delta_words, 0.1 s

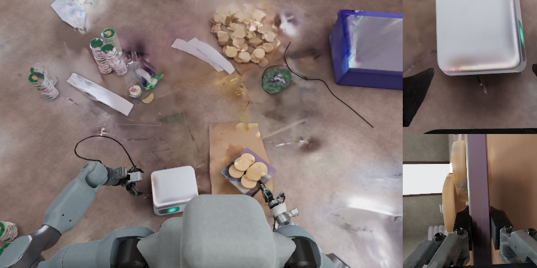R 331 1385 311, -41 21 89, 14 98 -16, 19. L -264 1242 273, 50 86 8, 15 0 -99, 101. Camera 1485, 1 92 40, 100 -1 0

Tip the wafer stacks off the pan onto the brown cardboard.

R right 12 down 12 away 6 tipnear 2 tipright 3 close 19 L right 0
